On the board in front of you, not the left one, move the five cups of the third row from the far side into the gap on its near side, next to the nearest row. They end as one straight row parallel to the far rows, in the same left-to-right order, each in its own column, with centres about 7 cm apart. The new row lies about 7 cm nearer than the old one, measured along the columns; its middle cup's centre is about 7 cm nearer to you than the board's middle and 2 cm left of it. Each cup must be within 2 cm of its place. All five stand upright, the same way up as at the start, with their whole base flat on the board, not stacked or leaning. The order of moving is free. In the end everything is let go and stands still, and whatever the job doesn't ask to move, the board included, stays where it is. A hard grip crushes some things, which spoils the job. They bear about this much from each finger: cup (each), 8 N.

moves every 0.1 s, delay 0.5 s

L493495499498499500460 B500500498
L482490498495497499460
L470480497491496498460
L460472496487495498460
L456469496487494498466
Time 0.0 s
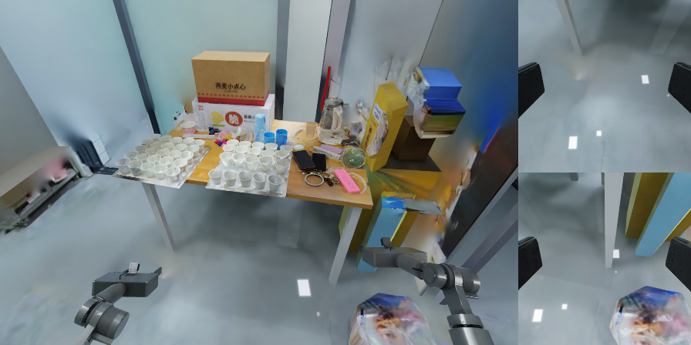C538 R606703394499568574600501500094e610662258 L394715381499567574600503499094e387664243 E500537

L456469496487494497482
L456469496487494498495
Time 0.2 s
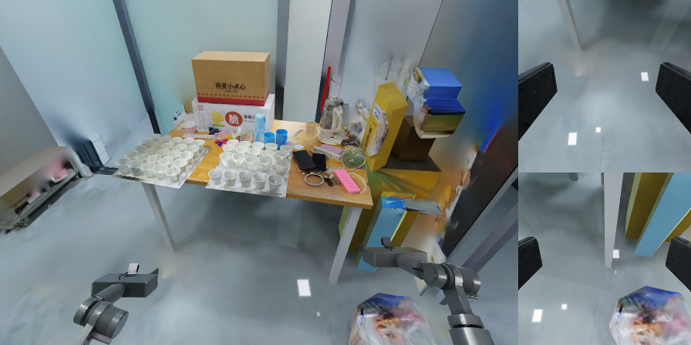C538 R606702394499568574600501500094e610662258 L392714379499569572600502499067e386664244 E500537

L456468496487494498500
L457467497487494497500
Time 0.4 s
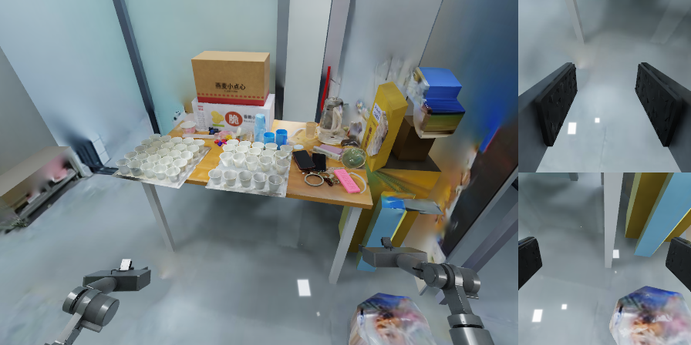C538 R606702394499568574600501500094e610662258 L386710378498575566600501502035e380662249 E500537

L457467497487494498500
L457467496487494498500
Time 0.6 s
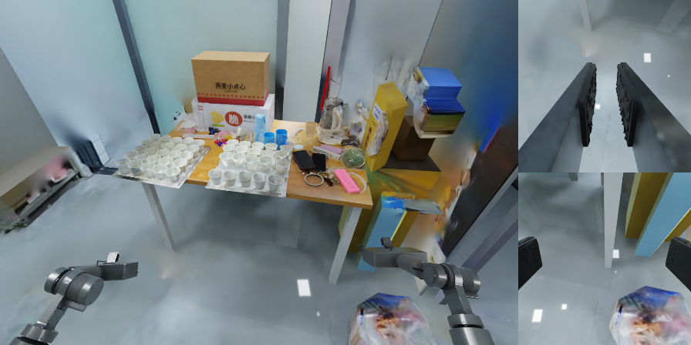C538 R606702394499568574600501500094e610662258 L377704377497582557600500506012e373659256 E500537

L457467496487494497500
L458467497487494497500
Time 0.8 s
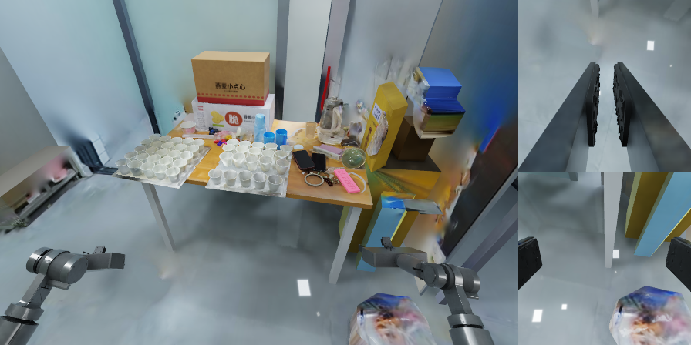C538 R606702394499568574600501500094e610662258 L369697376496588548600499509010e366655265 E500537

L458467497487494498500
L458466496487494498500
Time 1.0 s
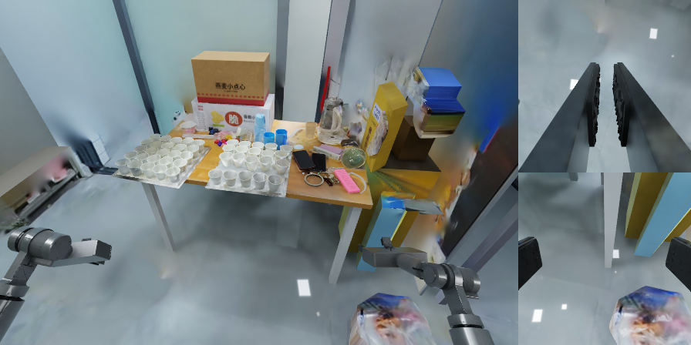C538 R606702394499568574600501500094e610662258 L360690375497592539599498513009e360649273 E500537

L458466496487494497500
L468475497491495498500
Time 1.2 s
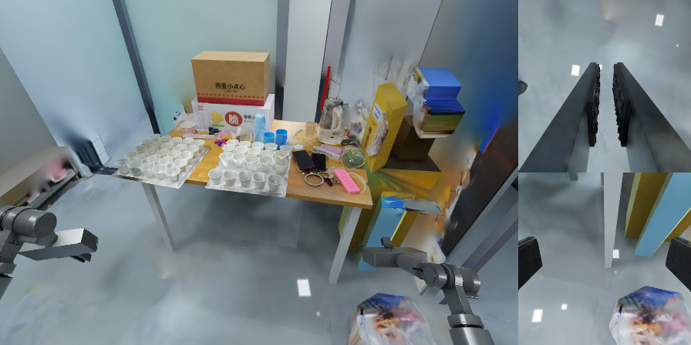C538 R606702394499568574600501500094e610662258 L351684374497596528598498518009e355642282 E500537

L479482499495496499500
L490492499498498499500
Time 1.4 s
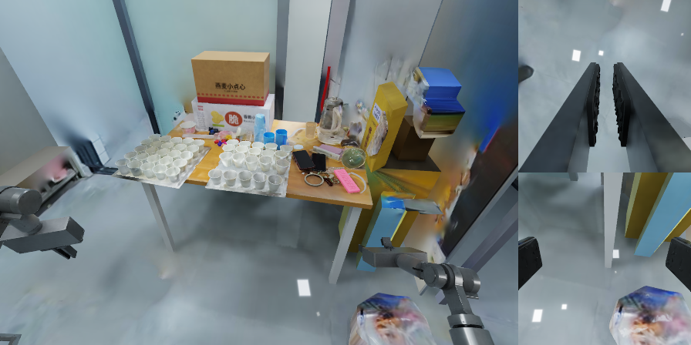C538 R606702394499568574600501500094e610662258 L340676372498599515597499523009e349631291 E500537

L496497500
L498499500
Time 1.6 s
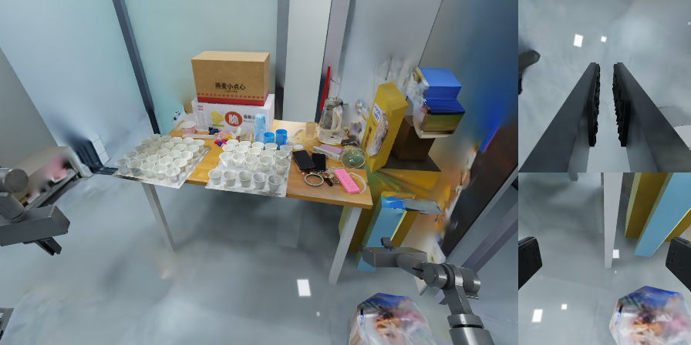C538 R606702394499568574600501500094e610662258 L334671372499600507597499526009e346624296 E500537

L498499500
L498500499
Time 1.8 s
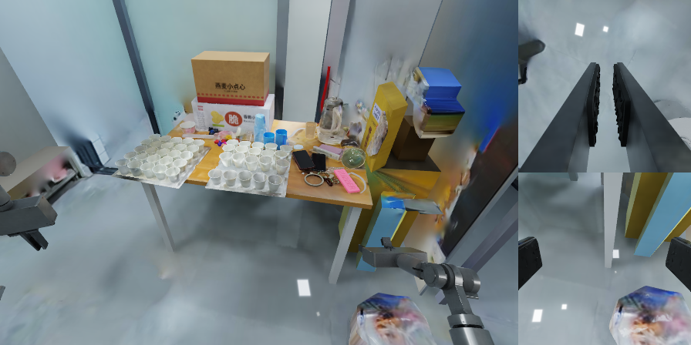C538 R606702394499568574600501500094e610662258 L328666371500600501596500528009e343616301 E500537

L499500499
B505498496
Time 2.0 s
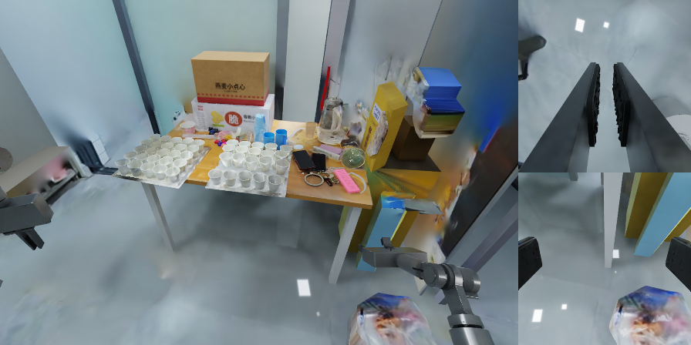C538 R606702394499568574600501500094e610662258 L326665371500600500596500529009e342614302 E500537

B510497491
B514496488
B517495486
B518495485
B518494485
B518494484
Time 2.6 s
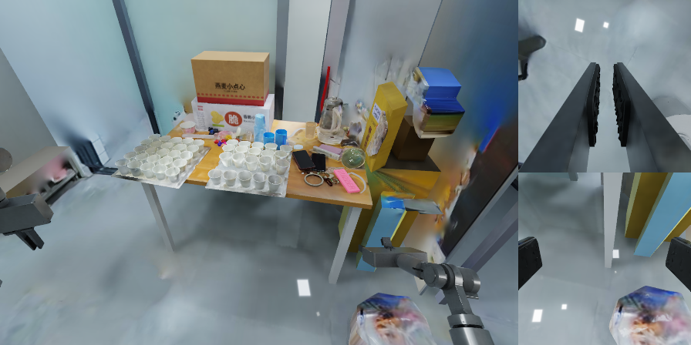C538 R607702394500568574600501500094e610662258 L326665372501600500596499529009e342614303 E500537

B518494484
B518495484
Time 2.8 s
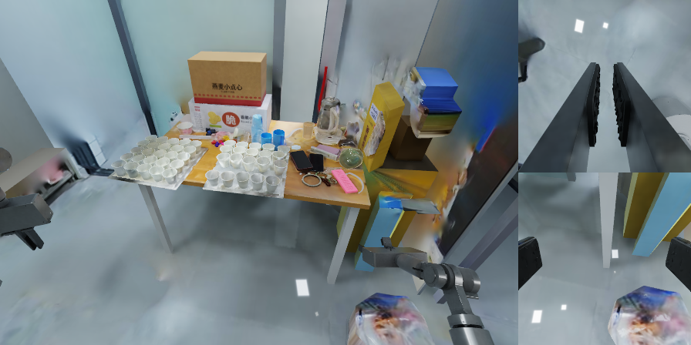C538 R607702394500568574600501500094e610662258 L327665372501600500596499529009e342614303 E500537

B518495484
B518495484
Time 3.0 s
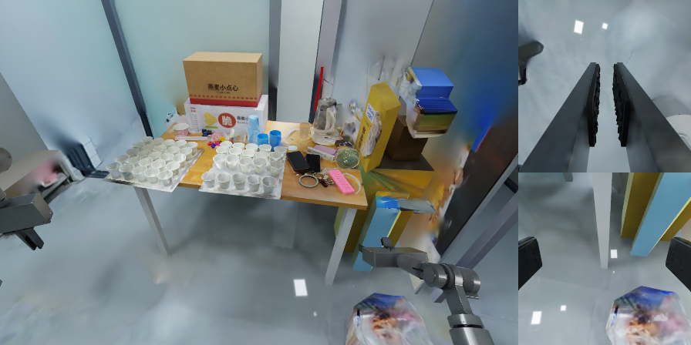C538 R607702392499568574600501501094e613661255 L327664366501600500595499530009e344614297 E500537

B518494484
B518494484
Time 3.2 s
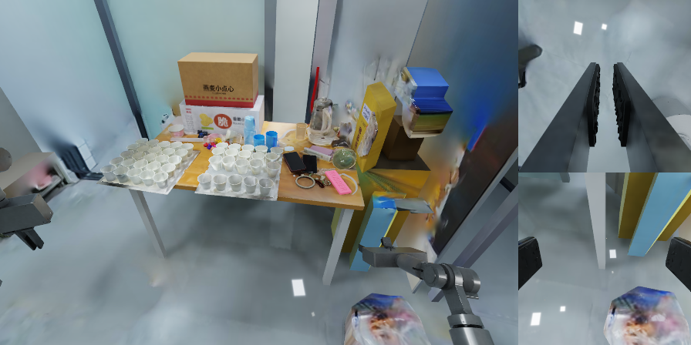C537 R609698392499568574600501500094e613657255 L329660369501600500596499529009e345610300 E500537

B518494484
B518495484
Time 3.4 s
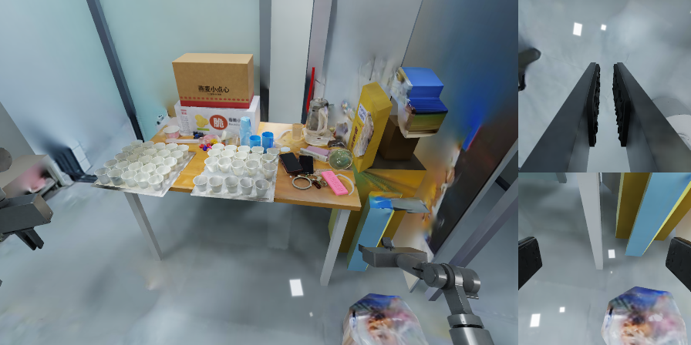C537 R604699391499568574600501500094e608658254 L323661367501600500596499529009e339611298 E500537

B518495484
B518495485
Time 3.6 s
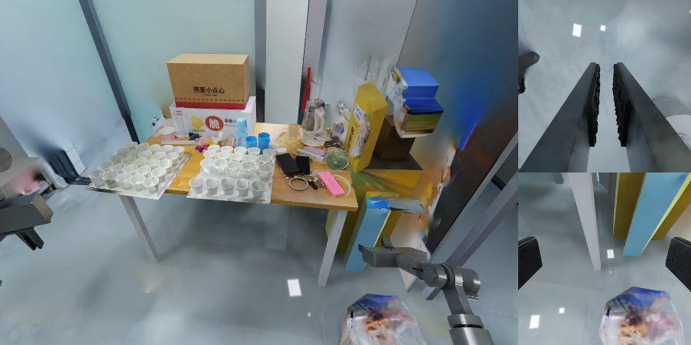C537 R607702391499568574600501500094e611661254 L327664366501600500596499530009e343614297 E500537

B518495485
B518494485
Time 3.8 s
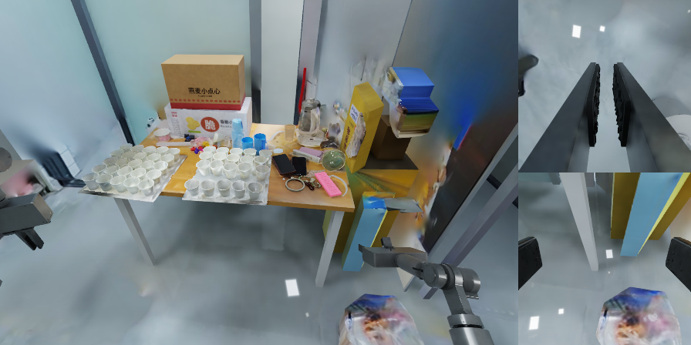C538 R605700393499568574600501500094e609659256 L325662369501600500596499529009e341612300 E500537

B518494484
B518494484
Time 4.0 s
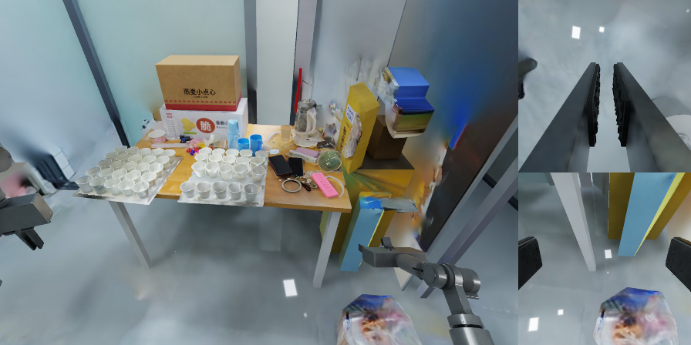C538 R607702391500568574600501499094e610661255 L327664371501600500596499528009e342614301 E500537

B518495484
B517495484
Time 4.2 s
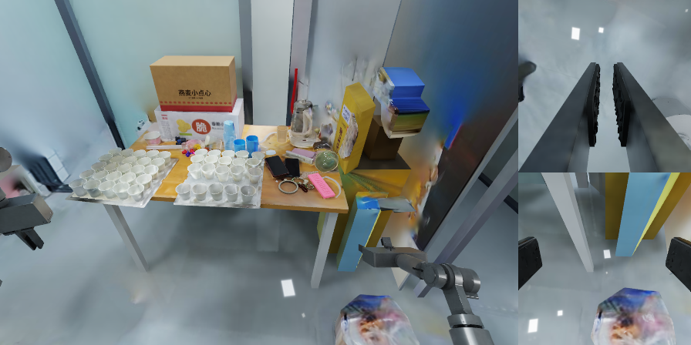C537 R607701393499568574600501500094e611660256 L327663369501600500596499529009e343613300 E500537

B517495484
B517495484
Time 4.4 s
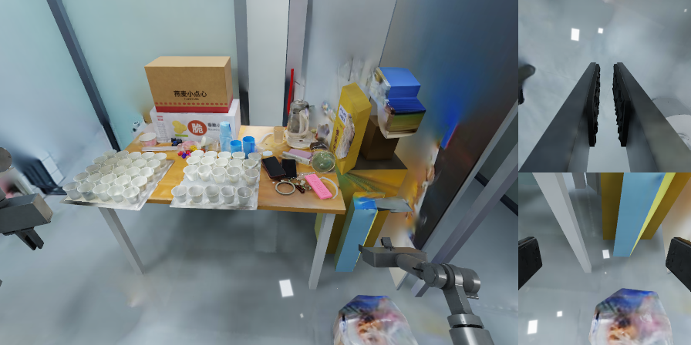C537 R608700394498568574600501501094e613659258 L328662367501600500595499530009e345612298 E500537

B518494484
B518494484
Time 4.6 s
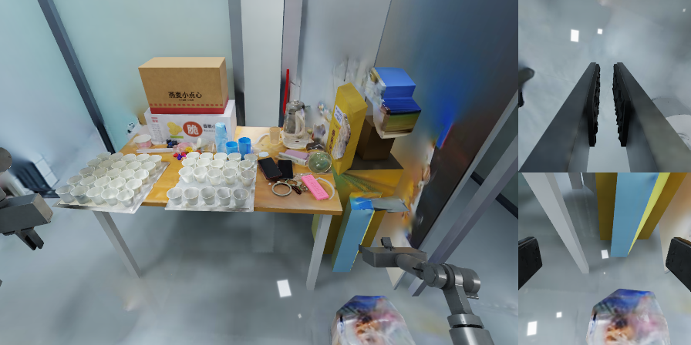C537 R607703396499568574600501500094e611662259 L326665372501600500596499529009e343614303 E500537

B518494484
B518495484
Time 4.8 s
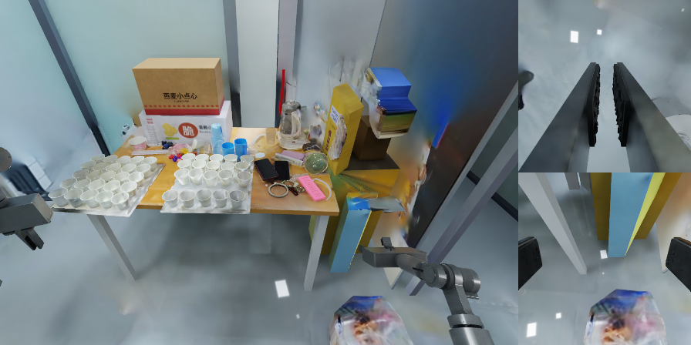C538 R608701390499568574600501500094e612660253 L328663367501600500596499529009e344613298 E500537

B518495485
B518495485
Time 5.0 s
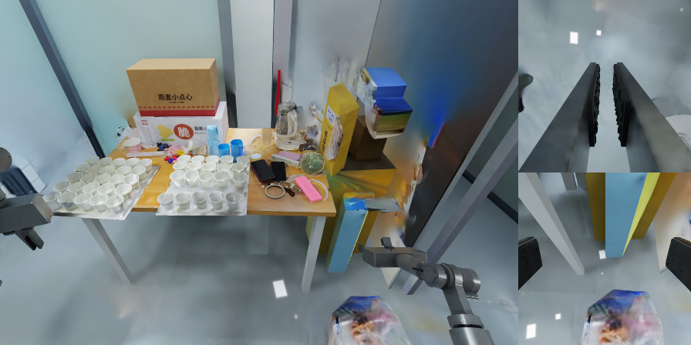C538 R608701393499568574600501500094e612660257 L328663371501600500596499529009e344613302 E500537

B518495485
B518495484
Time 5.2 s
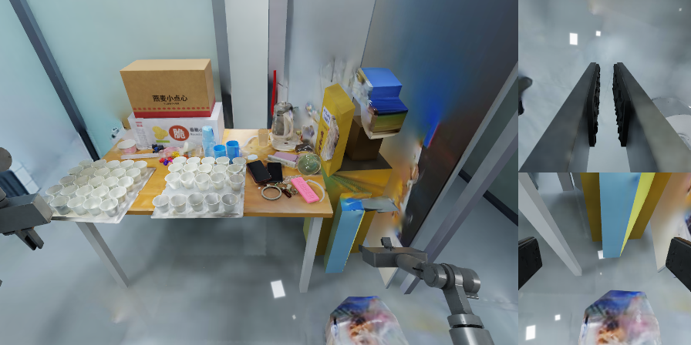C537 R608696392500568574600501499094e610655256 L327658372501600500596499528009e343608303 E500537

B518495484
B518494484
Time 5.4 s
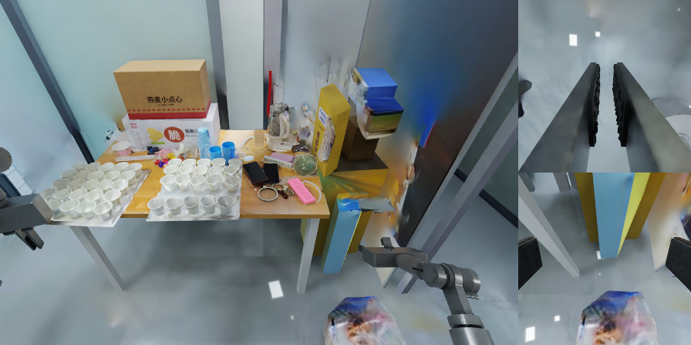C537 R607698388499568574600501500094e611657252 L326660365501600500596499529009e342610295 E500537

B518494484
B518494484
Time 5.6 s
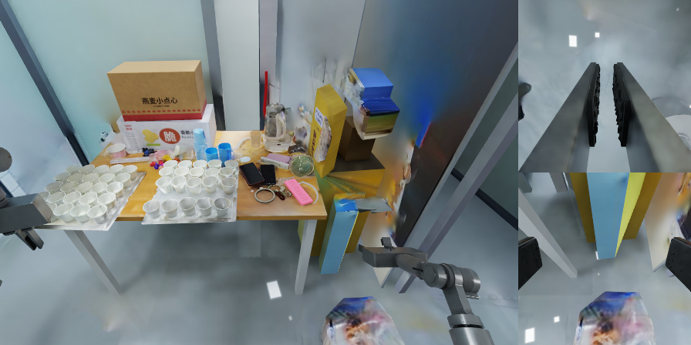C537 R602695393500568574600501499094e605654257 L322657372501600500596499528009e338607303 E500537

B518495484
B518495484
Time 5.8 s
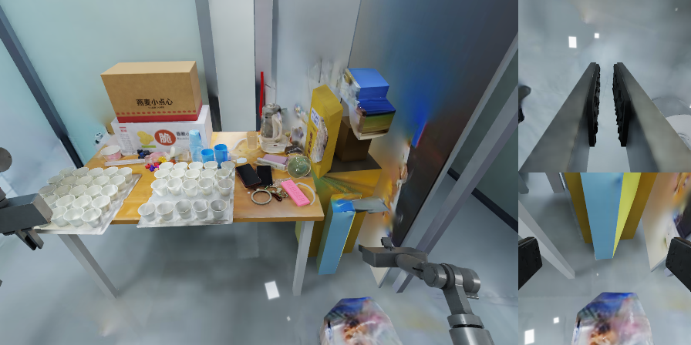C537 R605696395500568574600501499094e608655259 L325658374501600500596499529009e340608305 E500537

B518495485
B518495485
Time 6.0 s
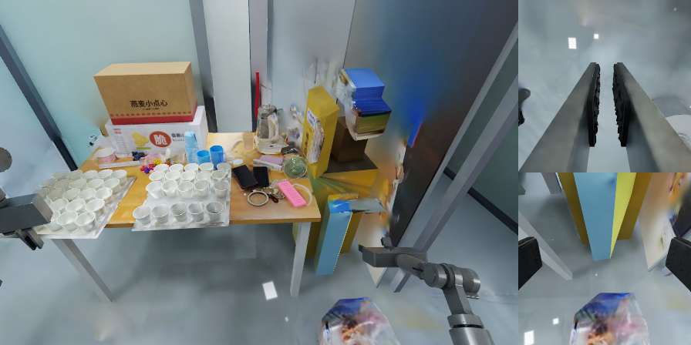C537 R605696395500568574600501499094e608655259 L325658374501600500596499529009e340608305 E500537

B518495485
B518495484
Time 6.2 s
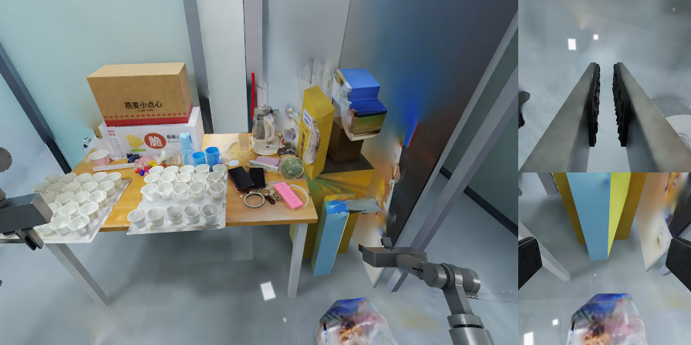C537 R608700395499568574600501500094e612659259 L328662372501600500596499529009e344612302 E500537

B518495484
B518495484
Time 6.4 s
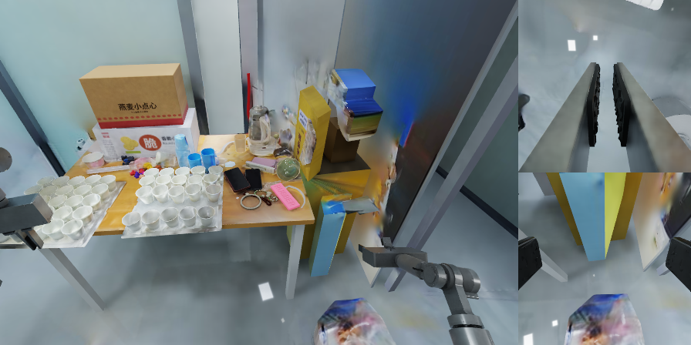C537 R605700396499568574600501500094e609659260 L325662372501600500596499529009e341612303 E500537

B518495484
B518495484
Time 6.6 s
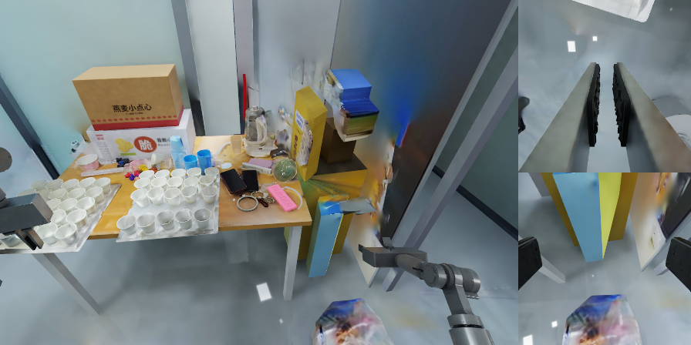C538 R606701390499568574600501500094e610660254 L326663368501600500596499529009e342613298 E500537

B518494484
B518494484
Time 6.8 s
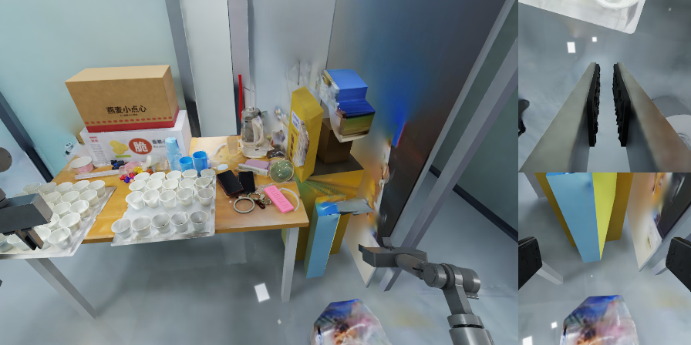C537 R605701391499568574600501500094e609660255 L325663369501600500596499529009e341612300 E500537

B518494484
B518495484
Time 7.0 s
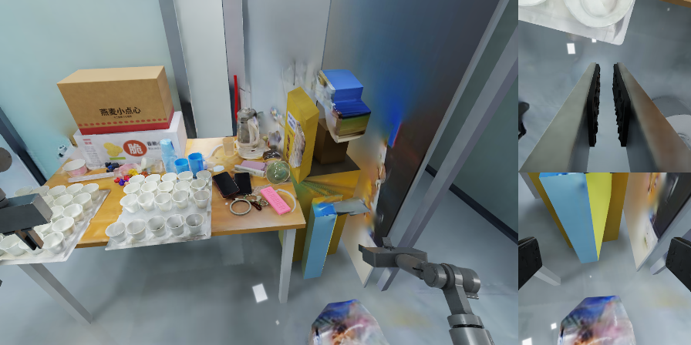C537 R605701391499568574600501500094e609660255 L325663369501600500596499529009e341612300 E500537

B518495485
B518495485
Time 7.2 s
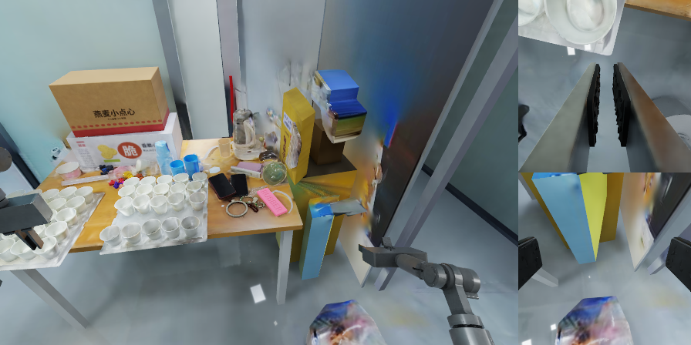C538 R607703390499568574600501500094e611662254 L327665368501600500596499529009e343615298 E500537

B518495485
B518495484
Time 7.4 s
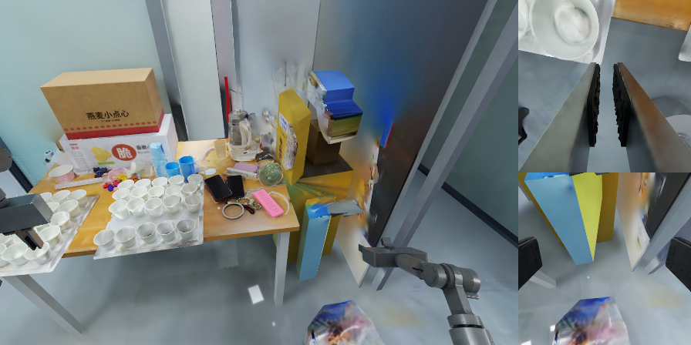C537 R609697393499568574600501500094e613656257 L329659370501600500596499529009e345609301 E500537

B518495484
B518495484
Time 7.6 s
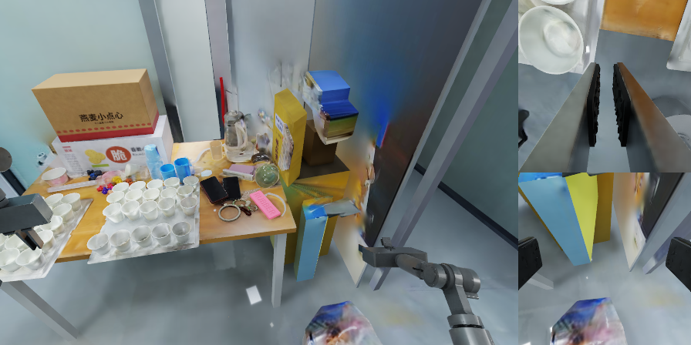C537 R602703391499568574600501500094e607662255 L322665367501600500596499529009e338615298 E500537

B518495484
B518495484
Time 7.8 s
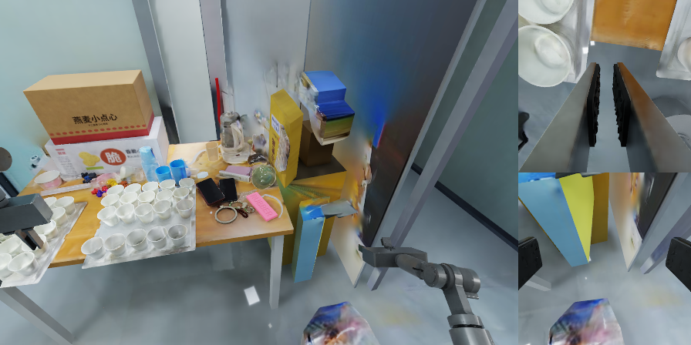C538 R606697396499568574600501500094e610656260 L326659372501600500596499529009e342609303 E500537

B518495484
B518495484
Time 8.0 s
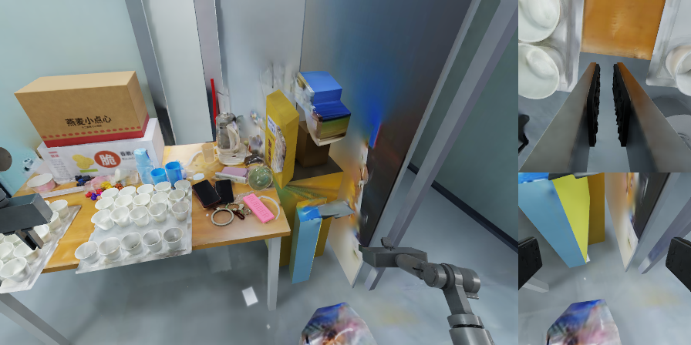C537 R607698394499568574600501500094e612657258 L327660371501600500596499529009e343610302 E500537

B518495484
B518495484
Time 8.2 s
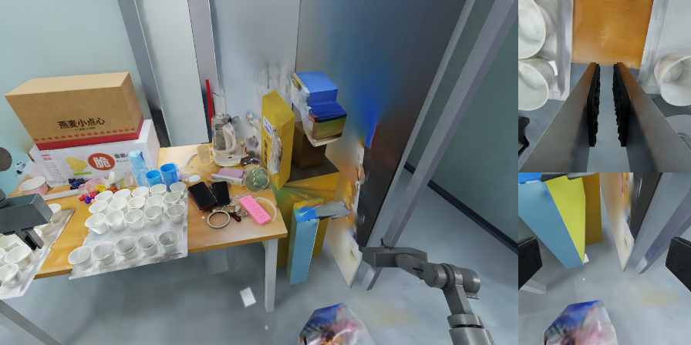C536 R606697395499568574600501500094e611656258 L326659370501600500596499530009e343609301 E500537

B518495484
B518495485
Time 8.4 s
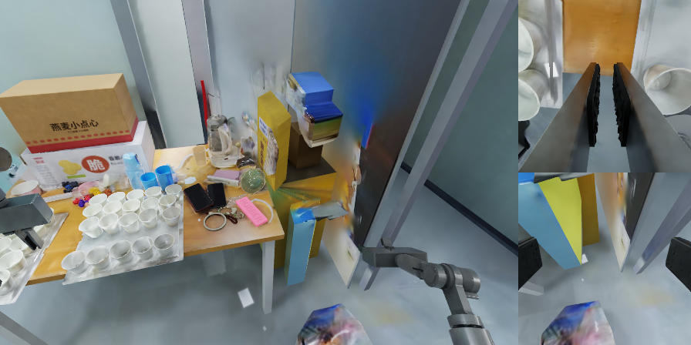C536 R612698394499568574600501500094e616657258 L332660371501600500596499529009e348610302 E500537

B518495485
B518495484
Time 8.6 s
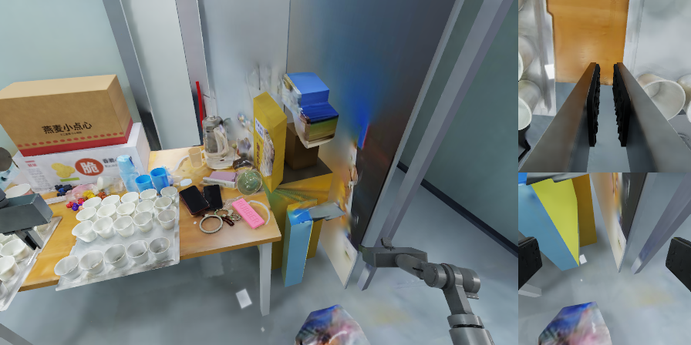C538 R603697391499568574600501500094e608657255 L323660366501600500595499530009e340609297 E500537

B518495484
B518495484
